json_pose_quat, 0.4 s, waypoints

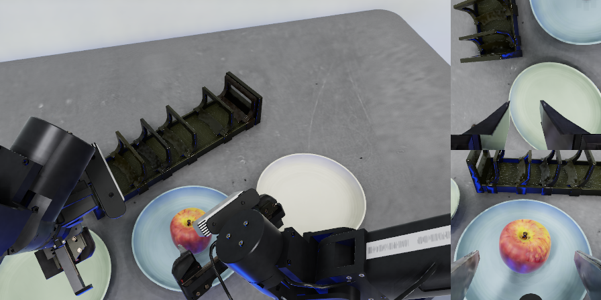R 241 -24 99, 73 37 -58, 45 -89 0, 90. L 257 159 176, 50 1 -86, -83 -28 -49, 28. Camera -35 19 617, 63 -15 -76, -24 -97 0
{"right": {"position": [0.241, -0.024, 0.099], "rotation": [0.106, -0.863, -0.208, -0.447], "gripper": 0.090}, "left": {"position": [0.257, 0.159, 0.176], "rotation": [0.161, -0.774, 0.578, -0.205], "gripper": 0.028}}

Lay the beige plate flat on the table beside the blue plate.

{"right": {"position": [0.231, -0.030, 0.111], "rotation": [0.101, -0.865, -0.206, -0.446]}, "left": {"rotation": [0.161, -0.773, 0.578, -0.205]}}
